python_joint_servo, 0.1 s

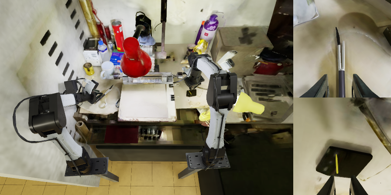R joints 3 125 103 -67 4 -16, 423 -303 52, 0 -7 -100, 32 -95 7, 18. L joints 11 106 51 3 41 36, 422 284 50, 59 -54 -60, -65 -76 4, 28. Camera -137 -5 855, 53 -1 -85, -5 -100 -2
right.servo_j([0.045, 2.190, 1.793, -1.173, 0.075, -0.281])
right.gripper.move(0.018)
left.servo_j([0.198, 1.850, 0.894, 0.054, 0.710, 0.629])
left.gripper.move(0.028)

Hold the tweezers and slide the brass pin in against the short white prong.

right.servo_j([0.047, 2.185, 1.763, -1.142, 0.074, -0.279])
right.gripper.move(0.017)
left.servo_j([0.197, 1.880, 0.905, 0.073, 0.714, 0.638])
